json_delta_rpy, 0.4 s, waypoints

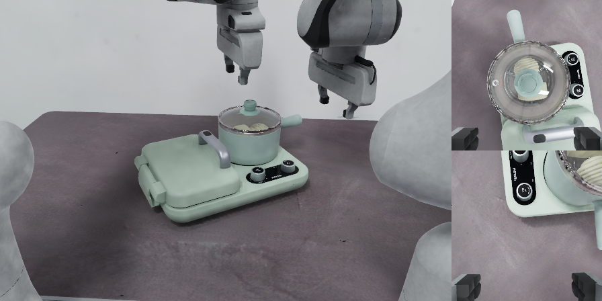R 500 -247 201, 0 0 -100, 91 42 0, 78. L 526 -15 265, 0 0 -100, -93 -37 0, 76. Camera -335 -46 536, 87 6 -48, 6 -100 0

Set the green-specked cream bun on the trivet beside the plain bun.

{"done": true}
